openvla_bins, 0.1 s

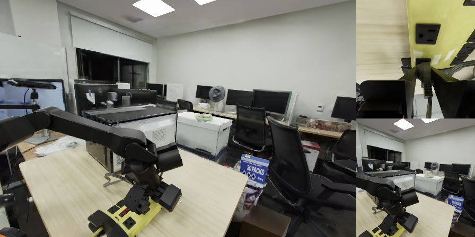R -72 256 484, 12 75 65, -83 -29 48, 18. Camera 431, 7 -97 -24

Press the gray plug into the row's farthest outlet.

127 129 128 127 128 128 0
